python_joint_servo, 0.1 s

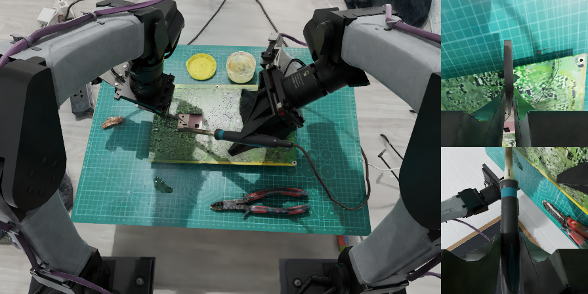R joints 8 106 72 -65 -56 1, 247 -53 130, -20 81 -56, -6 -58 -81, 21. L joints -18 112 80 -60 -14 -93, 333 126 43, 4 24 -97, 97 -26 -2, 8. Camera 23 -8 631, 36 1 -93, 1 -100 -1
right.servo_j([0.141, 1.842, 1.258, -1.127, -0.971, 0.019])
right.gripper.move(0.021)
left.servo_j([-0.318, 1.949, 1.388, -1.048, -0.239, -1.628])
left.gripper.move(0.008)

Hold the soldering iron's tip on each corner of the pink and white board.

right.servo_j([0.141, 1.848, 1.270, -1.134, -1.004, 0.011])
right.gripper.move(0.000)
left.gripper.move(0.000)
